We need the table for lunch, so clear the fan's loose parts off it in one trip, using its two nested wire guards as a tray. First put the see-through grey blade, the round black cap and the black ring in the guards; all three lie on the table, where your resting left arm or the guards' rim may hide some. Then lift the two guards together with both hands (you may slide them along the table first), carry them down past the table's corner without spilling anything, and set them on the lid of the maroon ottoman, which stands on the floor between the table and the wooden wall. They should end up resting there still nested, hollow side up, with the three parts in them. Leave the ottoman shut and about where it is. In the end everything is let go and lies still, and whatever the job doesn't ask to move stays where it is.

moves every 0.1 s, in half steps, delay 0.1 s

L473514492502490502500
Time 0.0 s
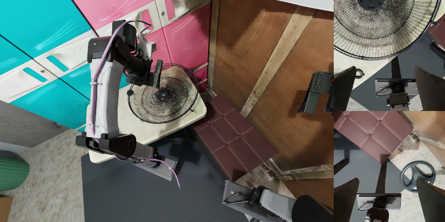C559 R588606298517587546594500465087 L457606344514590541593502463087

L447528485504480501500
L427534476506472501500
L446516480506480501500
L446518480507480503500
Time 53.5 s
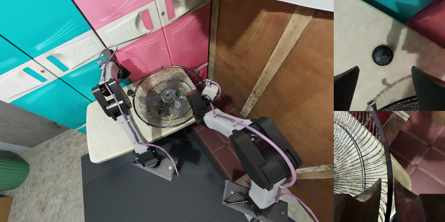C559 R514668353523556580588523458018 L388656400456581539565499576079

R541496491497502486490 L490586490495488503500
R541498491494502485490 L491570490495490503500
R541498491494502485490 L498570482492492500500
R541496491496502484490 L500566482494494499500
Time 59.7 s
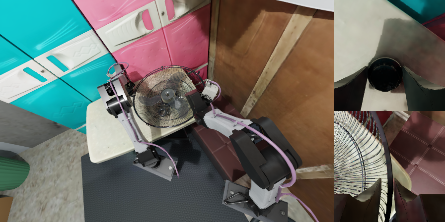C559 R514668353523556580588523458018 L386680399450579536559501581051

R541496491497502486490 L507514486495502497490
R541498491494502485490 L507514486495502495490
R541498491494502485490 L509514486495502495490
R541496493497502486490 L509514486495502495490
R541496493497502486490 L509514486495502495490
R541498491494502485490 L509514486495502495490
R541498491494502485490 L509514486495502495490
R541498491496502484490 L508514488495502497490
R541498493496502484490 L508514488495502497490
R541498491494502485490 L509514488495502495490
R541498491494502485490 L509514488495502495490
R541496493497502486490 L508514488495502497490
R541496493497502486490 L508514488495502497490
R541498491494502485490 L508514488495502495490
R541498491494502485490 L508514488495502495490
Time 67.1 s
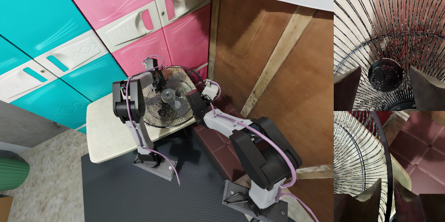C559 R514668353523556580588523458018 L444672395480581555595502532072

R541498491494502485490 L505500505
R541498491494502485490 L505500505
R541496493496502484490 L505500505
R541496493496502484490 L505500505
R541498491494502485490 L505500505
R541498491494502485490 L503500503
R541496493496502484490 L503500503
R541498493496502484490 L503500503
R541498491494502485490 L503500503
R541498491494502485490 L503500503
R541498493496502484490 L503500503
R541498493496502484490 L503500503
R541498491494502485490 L503500503
R541498491494502485490 L503500503
R541498491494502485490 L503500503
R541498491494502485490 L503500503
R541496493496502484490
R541496493497502486490
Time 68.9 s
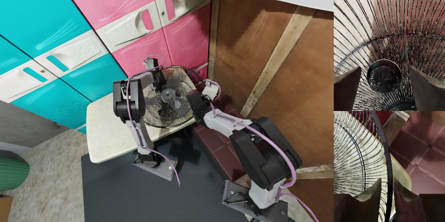C559 R514668353523556580588523458018 L445672396480581556595502532072

R541498491494502485490
R541498491494502485490
R541498493496502484490
R541496493496502484490 L502466508503510497500
R541498491494502485490 L504434516506520492500
R541498491494502485490 L504390518514534489500
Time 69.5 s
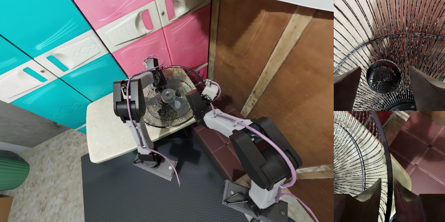C559 R514668353523556580588523458018 L445672395481581555595502531072

R541498493496502484490 L501348522524542486500
R541496493497502486490 L495358522526532490500
R541498491494502485490 L485342524532534489500
R541498491494502485490 L481342517530538489500
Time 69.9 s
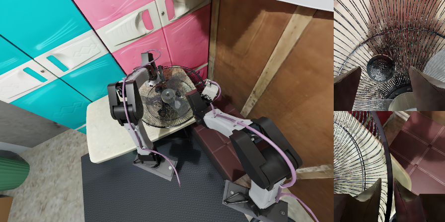C559 R514668353523556580588523458018 L447662396495581558599496515072

R541496491496502484490 L451366511530542487493
R541498493496502484490 L429380514534546486493
R541498491494502485490 L440406508528538489500
R541498491494502485490 L441428503527538492492
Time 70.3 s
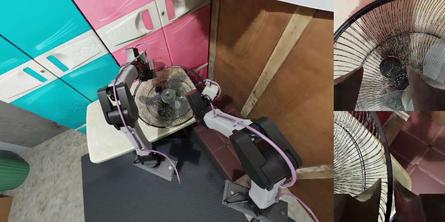C559 R514668353523556580588523458018 L438651398510577563599488499066

R541498493496502484490 L439442504527538492492
R541496493497502486490 L427452504527540492495
R541498491494502485490 L413464506527538492492
R541498491494502485490 L416476503525540492492
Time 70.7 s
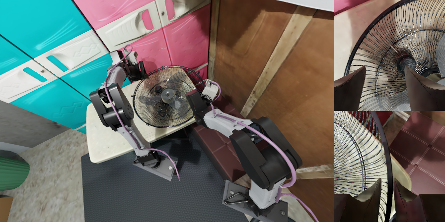C559 R514668353523556580588523458018 L427648398524571566597483483056

R541498491496502484490 L425478503527542492495
R541498493496502484490 L442488505527538494500
R541498491494502485490 L454500504528532496500
R541498491494502485490 L480516501522524499500
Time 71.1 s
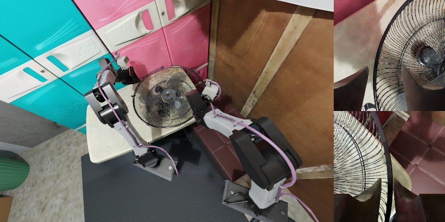C559 R514668353523556580588523458018 L414653398538567564592478469050

R541498493496502484490 L494524499518516500500
R541496493496502484490 L503530493514510499500
R541498491494502485490 L507538484508506498500
R541498491494502485490 L507534484505504497500
